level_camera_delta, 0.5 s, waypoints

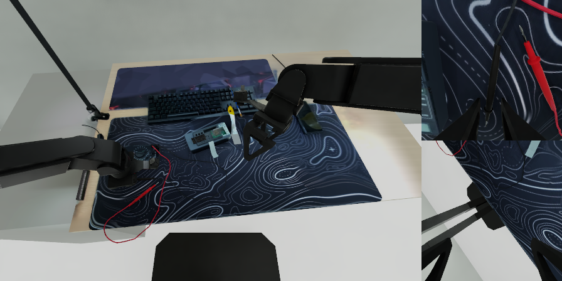R 110 396 214, -32 86 -40, 53 52 67, 99. L -253 584 199, -1 100 0, 18 0 -98, 25. Base. Camera 601, 0 86 51, 100 0 0

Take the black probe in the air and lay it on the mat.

R500500500500500500501 L496436496498498500552 B500500500
